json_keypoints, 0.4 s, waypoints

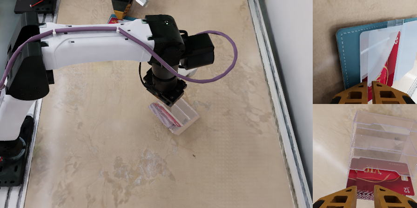R 417 -202 109, 3 1 -100, 74 -67 2, 16. L 276 180 19, -20 -64 -74, -22 -70 67, 0. Camera 382 -537 753, 2 44 -90, 100 -3 1
{"right": {"points": [413.2, -202.5, 229.3, 403.5, -189.8, 109.1, 429.7, -213.7, 109.7]}, "left": {"points": [300.1, 257.6, 107.2, 274.0, 173.1, 25.3, 278.5, 187.2, 11.9]}}

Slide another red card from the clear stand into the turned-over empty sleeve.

{"right": {"points": [416.0, -228.0, 246.2, 406.2, -206.6, 127.3, 427.2, -234.4, 125.6]}, "left": {"points": [300.1, 257.7, 107.2, 274.0, 173.2, 25.4, 278.5, 187.3, 11.9]}}
